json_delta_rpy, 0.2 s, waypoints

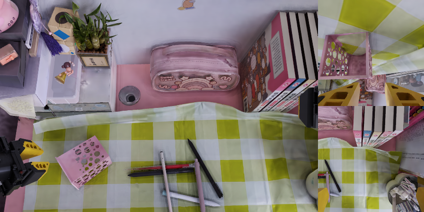R 274 -270 305, 44 3 -90, 1 -100 -3, 94. L 246 288 93, 33 -58 -75, 87 49 1, 26. Camera 61 31 813, 39 -1 -92, -2 -100 0

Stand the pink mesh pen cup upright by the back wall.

{"right": {"position": {"x": 0.0, "y": 0.0, "z": 0.1}}, "left": {"position": {"x": -4.3, "y": -18.5, "z": -25.1}, "rotation": {"roll": -1.4, "pitch": 0.1, "yaw": 3.0}, "grip": 0.28}}
